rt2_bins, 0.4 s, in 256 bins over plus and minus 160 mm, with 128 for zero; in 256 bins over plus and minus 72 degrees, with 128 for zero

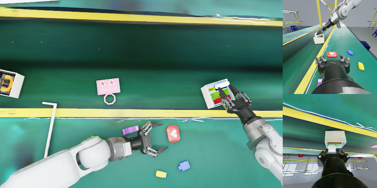R 566 -360 76, 78 24 -57, -29 96 0, 38. L 375 -131 37, 15 -85 -50, -98 -18 0, 87. Camera 430 12 868, 13 -6 -99, 0 -100 6

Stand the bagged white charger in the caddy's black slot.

0 130 129 136 129 127 127 255 128 128 128 128 128 128 36
